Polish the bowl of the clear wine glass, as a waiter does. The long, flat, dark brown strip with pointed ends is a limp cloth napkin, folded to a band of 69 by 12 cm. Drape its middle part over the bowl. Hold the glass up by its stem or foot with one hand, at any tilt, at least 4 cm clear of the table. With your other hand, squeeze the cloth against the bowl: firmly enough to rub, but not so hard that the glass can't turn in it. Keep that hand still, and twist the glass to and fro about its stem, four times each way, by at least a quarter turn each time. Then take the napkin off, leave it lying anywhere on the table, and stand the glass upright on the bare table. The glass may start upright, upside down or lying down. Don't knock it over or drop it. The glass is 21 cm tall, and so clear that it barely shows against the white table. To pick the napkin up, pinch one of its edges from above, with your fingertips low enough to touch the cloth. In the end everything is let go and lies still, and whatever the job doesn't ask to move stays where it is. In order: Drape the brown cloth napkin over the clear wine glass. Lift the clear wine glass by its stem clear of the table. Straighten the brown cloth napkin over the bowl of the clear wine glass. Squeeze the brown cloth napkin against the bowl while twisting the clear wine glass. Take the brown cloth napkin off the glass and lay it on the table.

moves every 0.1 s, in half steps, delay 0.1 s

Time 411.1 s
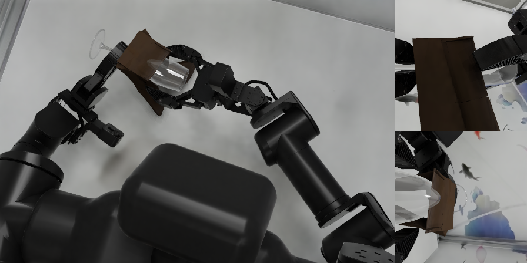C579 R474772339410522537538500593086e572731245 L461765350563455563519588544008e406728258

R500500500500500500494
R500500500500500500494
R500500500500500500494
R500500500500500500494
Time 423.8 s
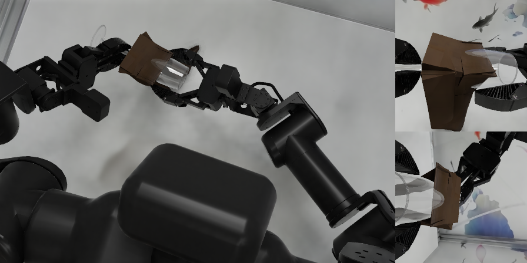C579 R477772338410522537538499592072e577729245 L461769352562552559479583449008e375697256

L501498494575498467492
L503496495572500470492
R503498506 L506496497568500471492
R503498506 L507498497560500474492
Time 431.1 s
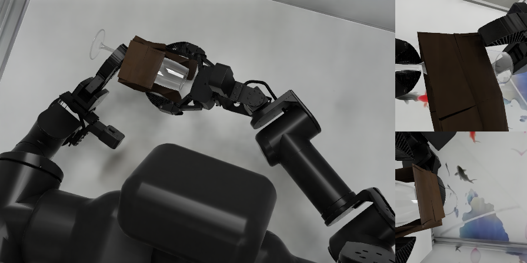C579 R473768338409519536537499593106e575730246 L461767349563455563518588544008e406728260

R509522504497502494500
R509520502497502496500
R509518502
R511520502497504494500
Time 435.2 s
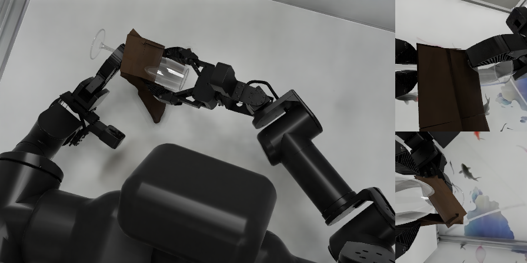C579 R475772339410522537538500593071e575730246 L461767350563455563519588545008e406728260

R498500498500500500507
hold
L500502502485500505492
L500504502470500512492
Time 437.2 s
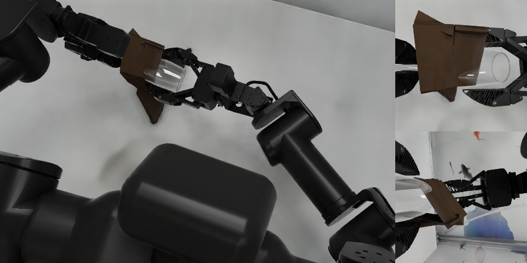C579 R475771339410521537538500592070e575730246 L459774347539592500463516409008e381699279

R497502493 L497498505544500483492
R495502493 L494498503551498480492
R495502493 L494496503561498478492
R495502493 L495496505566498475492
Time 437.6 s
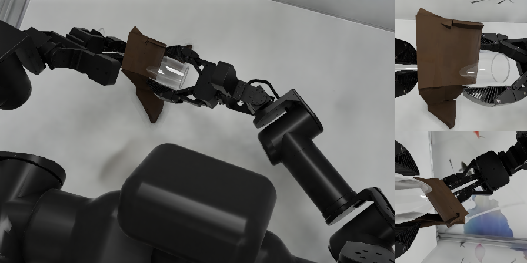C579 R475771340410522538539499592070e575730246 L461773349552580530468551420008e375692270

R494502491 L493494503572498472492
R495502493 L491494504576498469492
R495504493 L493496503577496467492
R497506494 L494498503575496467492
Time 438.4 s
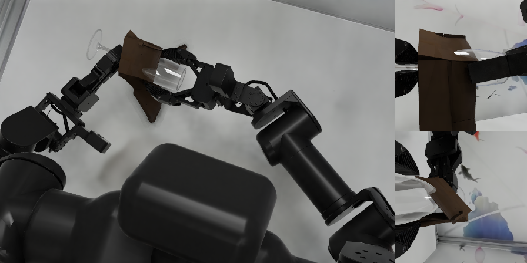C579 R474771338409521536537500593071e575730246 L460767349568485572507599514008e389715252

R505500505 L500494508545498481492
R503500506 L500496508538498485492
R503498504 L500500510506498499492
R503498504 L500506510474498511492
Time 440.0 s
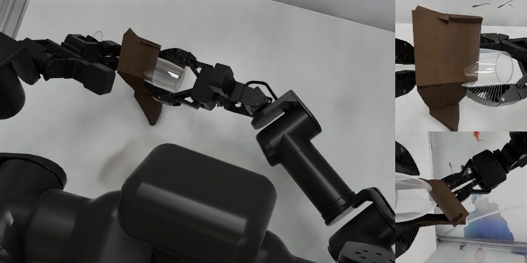C579 R474771338409521536537500593070e575730246 L459774347549583525467545417008e375692270

R505502503 L504496501456502517492
R505502503 L505496503464502515492
L503498504481500508492
L505496505
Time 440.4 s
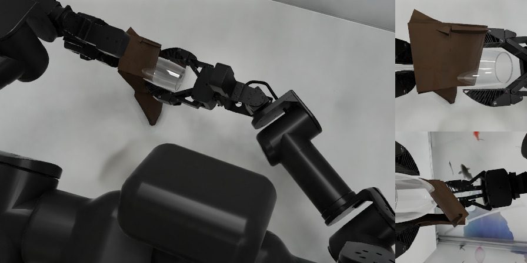C579 R474771339410521537538500593070e575730246 L459774347538593498462514408008e382699281

R499502496
R497502496
R497502496
R497502496
R497502496500500500507
hold
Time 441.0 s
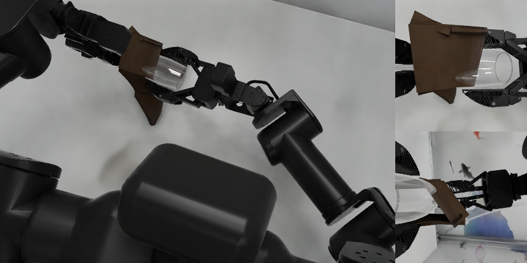C579 R475771339410522537538500593069e575730246 L459773347538593497463513408008e382699282

hold
hold
hold
L500498502515500495492
L501496504530500488492
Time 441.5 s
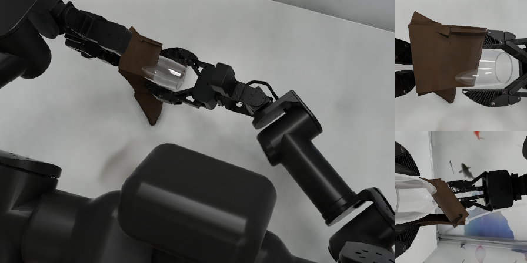C579 R475772339410522537538500592069e575730246 L459773347539592499463515408008e381698281

L498496502543500481492
L496498503551500480492
R497500496 L494498501561500478492
R497500496 L494498501568498475492
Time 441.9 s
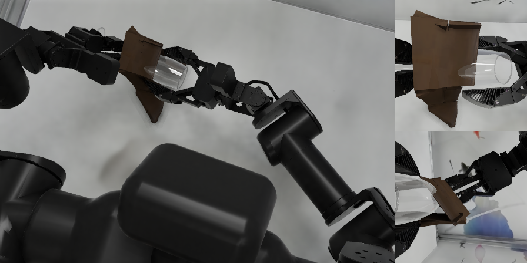C579 R475771339410522538539499592069e575730246 L461772349552580530468551420008e374690271

R497502496 L493500497572498472492
R497502496 L493500497574498469492
L493502497573498468492
L494502499575498467492
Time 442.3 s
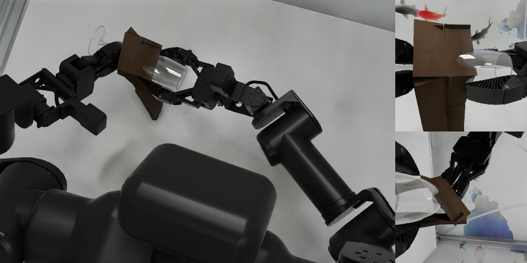C579 R474771338410521537538500593069e575730246 L461769350565539565484591461008e374693258

R503500504 L496500501574496469492
R505500505 L498500502570496470492
R505498507 L500500502562498474492
R505498507 L500502502555500479492
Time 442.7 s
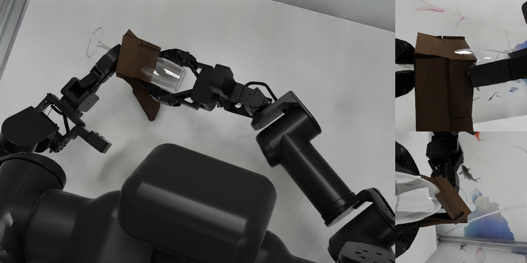C579 R474772338409522537537500593069e575730246 L460767349567484572507599515008e388714253

R505498505 L498502502546500483492
R505498505 L501504504536498485492
R503496506 L501508504504498499492
R501496504 L501510504474500513492
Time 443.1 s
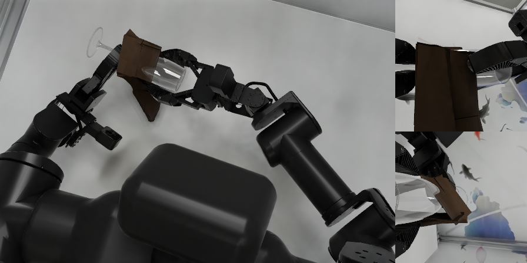C579 R475772338410522537538500592069e575730246 L460766349563457564518589542008e402725259

R493494497 L495506495457502519492
R493494497 L497506493447502520492
R493494497 L498504490440502526492
R495496497 L498502490434502529492
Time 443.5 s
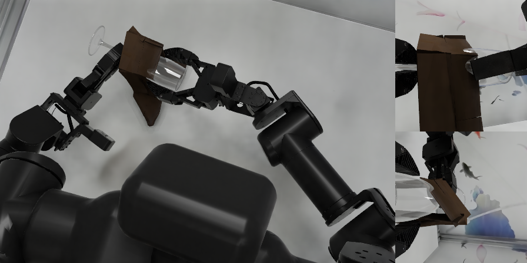C579 R475772339410522538538500592069e575730246 L460769351567490574505599509008e388714254

R498496498 L500502488428502530492
L500502488424502531492
L502498489424504531492
L502496489424504531492
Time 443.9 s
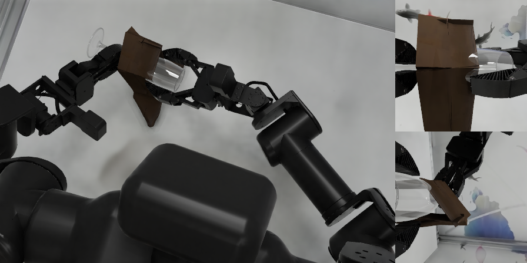C579 R474772338410522537538500593069e575730246 L460772350563546563483587454008e374695257

L502494491428504530492
R503502504 L503494495432504529492e513496577
R503502504 L504494499440504526492e527532568
R505502503 L506494501447502520492
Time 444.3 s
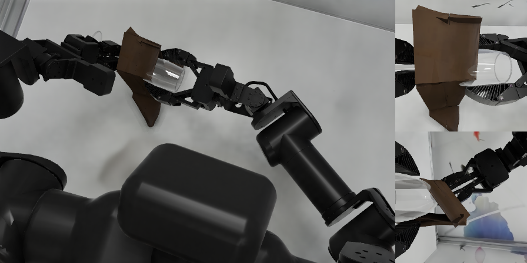C579 R474771338409521537537500593069e575730246 L459773347548584525466544417008e374688272

R505502503 L507496503456500517492
R503502504 L507496505464500513492
L505498505481500508492
L503500506
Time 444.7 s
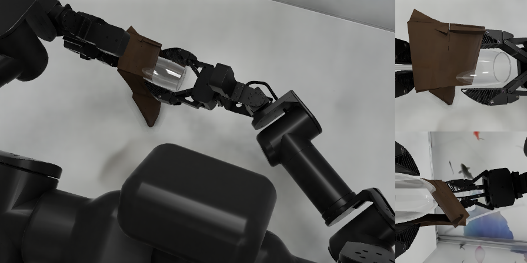C579 R475771339410521537538499592069e575730246 L459772346538592498463513408008e381698281

R499504496
R497504496
R497502496
R497502496
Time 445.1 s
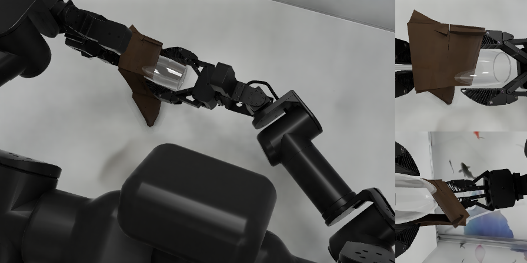C579 R475772339410521538538500592069e575730246 L459772347538593497462512408008e382698282

R499502496
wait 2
L500502502515500493492
L503502504530500488492
R496498499 L499500504544500483492
R496498499 L499496504553500480492
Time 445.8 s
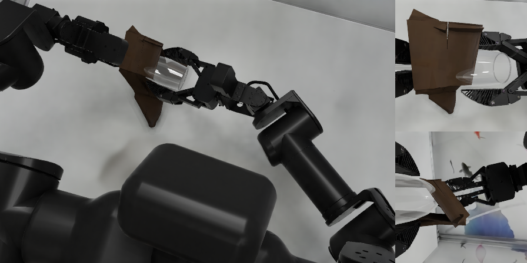C579 R475772339410522538539499592069e575730246 L461773347544589511464529411008e378694278

R495500495 L494496503561498476492
R495500495 L494496501568500475492
R497502494 L494498499572500472492
R497502494 L493500497574498469492
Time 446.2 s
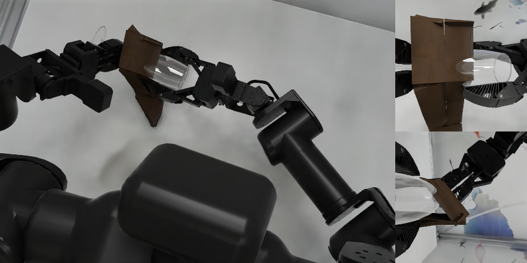C579 R475771339410522538539499592069e575730246 L461770350559563550474573437008e372685268

R497502496 L495500497575496467492
L498500498575496467492
L498498502574498469492
R503500504 L501498504570498470492
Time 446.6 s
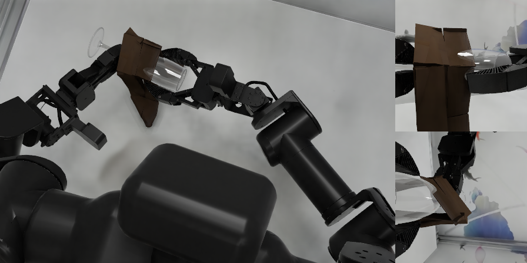C579 R474772338410522537538500593069e575730246 L460768349568511573496599489008e379702255

R505498505 L501498504562498474492
R503498506 L501500504555498477492
R503498506 L501500506545500481492
R503498506 L501500506538500485492
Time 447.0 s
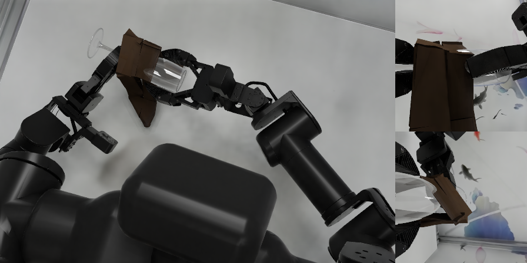C579 R474772338410522537537500593069e575730246 L460766348565465568515593534008e395721256

R503498504 L501502506504500499492
R503498504 L502508508474500513492
R497496496 L496504499457500519492
R495496497 L495502497449500520492
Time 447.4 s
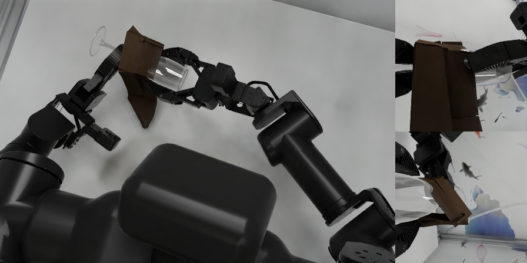C579 R475772339410522538539500592069e575730246 L461768350566469569513595530008e396721258

R495498497 L497500493439502524492
R498498498 L499500494434502527492e418400485
R498498498 L500498492428502530492e428394506
L498496492424502531492
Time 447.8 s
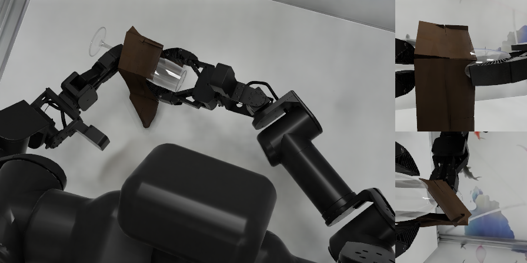C579 R475772338410522537538500592069e575730246 L460771350567518572494598482008e380703255

L501494494424504531492
L505494493424504531492
L505494495428504530492
R503500504 L506490497434504529492
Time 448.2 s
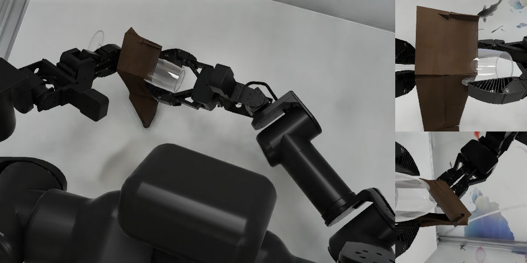C579 R474772338409522537537500593069e575730246 L459773348557569545474567430008e372687266

R505500503 L506490499442504526492
R505500503 L506490501447502520492
R505502505 L509494502456500515492
R505502503 L509494504464500513492
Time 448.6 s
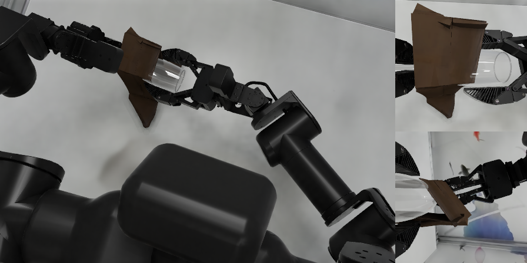C579 R474771338409521537538500593069e575730246 L459773346542590508463525410008e377692277

R502502502 L507496507496500501492
L506496509526500489492
R495504493 L498498500542500484492
R494504491 L498498498551500480492
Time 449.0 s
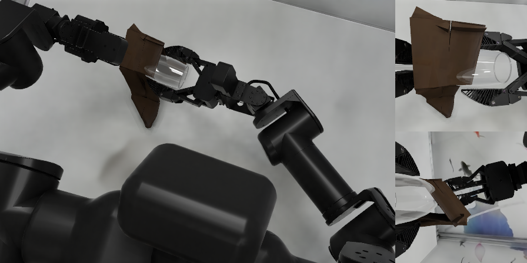C579 R475771340410522538539499592069e575730246 L460772348544589512464530411008e378693278

R492502491 L496498499561500476492
R494502491 L496498499566500475492
R495502493 L495500497572500472492
R495504493 L495500495576500469492
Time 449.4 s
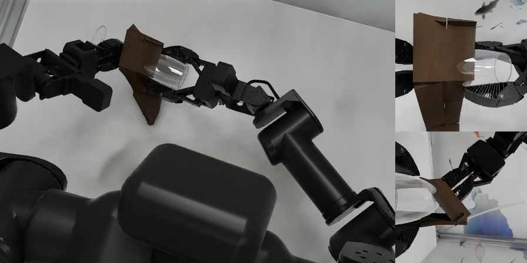C579 R475771339410521538539499592069e575730246 L461770350559563550474573437008e372683270

R497504494 L495502495576496469492
L498500498573496468492
L500498502571498468492
R503500504 L501496504570498470492
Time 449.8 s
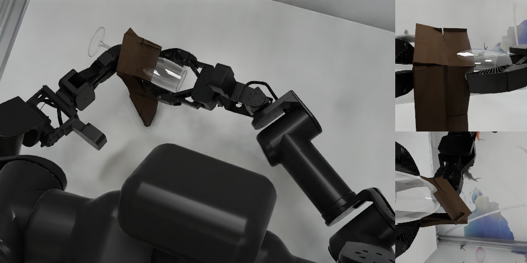C579 R474772338409522537537500593069e575730246 L460768349568511572496599489008e379701256

R503500506 L499498504562498474492
R503498506 L499500504557498477492
R503498506 L501500504545498481492
R505498505 L503502504536500485492
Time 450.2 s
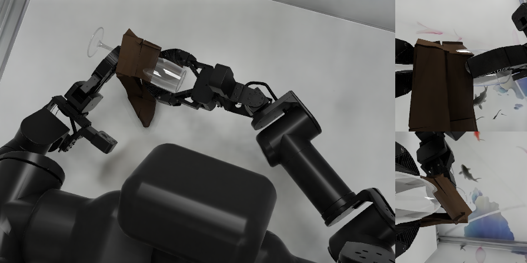C579 R474772338410522537538500593069e575730246 L460766348565465568515593534008e395721257

R503498504 L501502504519500494492
R503498504 L501504506
hold
hold
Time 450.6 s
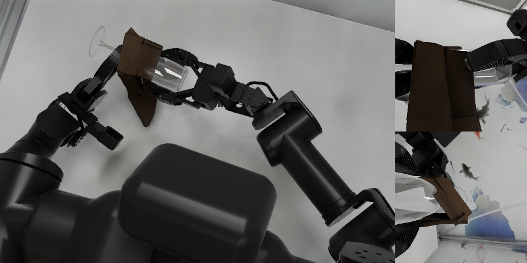C579 R475772338410522537538500592069e575730246 L460766349563454563519588544008e404726262

hold
hold
hold
hold
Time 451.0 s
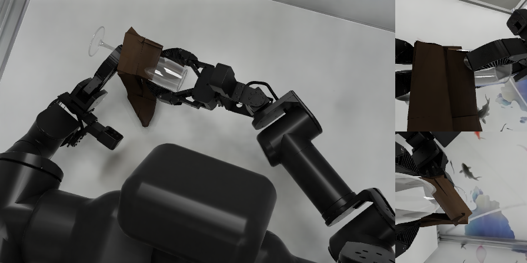C579 R475772338410522537538500592069e575730246 L460767349563454563519588545008e404726262

hold
hold
hold
hold
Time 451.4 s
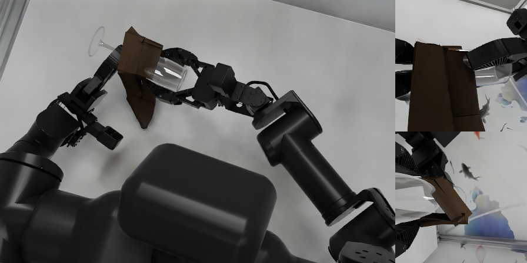C579 R475772339410522537538500592068e575730246 L460767349563455563519588545008e404726262

hold
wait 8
R500500500500500500504 L500500500500500500514
L500500500500500500507
L500498500500500500505
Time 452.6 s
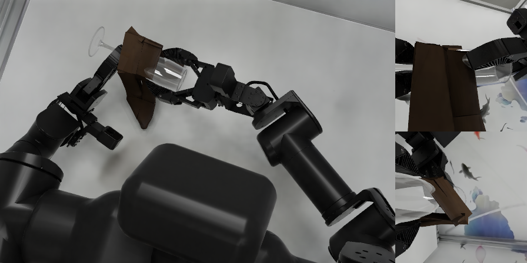C579 R475772338410522537538500592067e575730246 L460767349563455563518588545012e404726262

R500500500498500500504
hold
hold
L498500500496494499500
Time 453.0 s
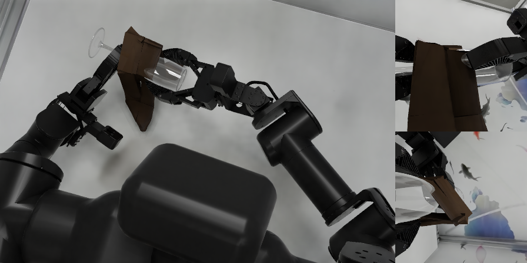C579 R475772338410522537538500593067e575730246 L460767349563455563518588544015e403726261

L496502503489486498500
L495502505483476497500
L493502505477468498500
L493502503475466497500
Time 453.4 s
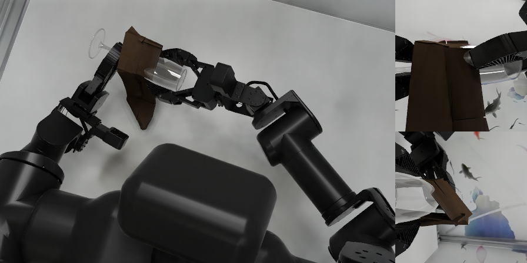C579 R475772338410522537538500593067e575730246 L459767351554461575513592538015e403726255

L493500503477468496500
L493500503477466496500
L491500506477466496500
L493500503477466496500
